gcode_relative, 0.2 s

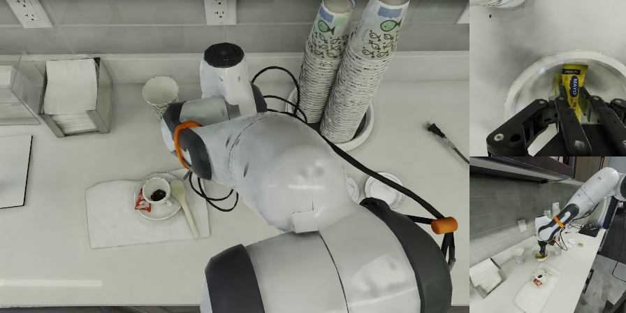R 644 256 36, -1 2 -100, -62 79 2, 20. Camera 204 157 893, 44 7 -89, 14 -99 -1

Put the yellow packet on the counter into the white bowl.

G91 G1 X0.0 Y0.0 Z-5.5 A0.0 B0.0 C0.0 S0.0
